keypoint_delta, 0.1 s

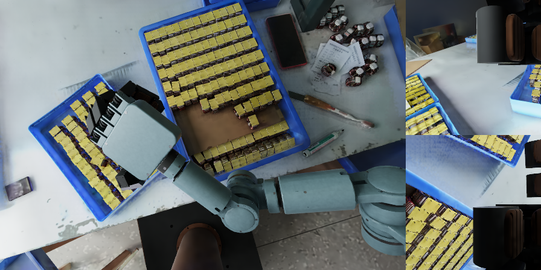R -149 441 124, 2 86 51, 47 44 -76, 44, tips -72 -72 109, -80 -124 116, -58 -138 114, -14 -81 62, 5 -92 53. L -523 424 -37, -26 37 89, 96 1 28, 147, tips -81 47 121, -118 210 87, -92 222 82, -12 82 61, 8 92 53. Camera 594, 0 98 21, 100 0 0

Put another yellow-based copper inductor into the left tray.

R557518539545511491523505467t500500500i500500500m500500500l500500500 L500500500499500500499500500m500500500l500500500
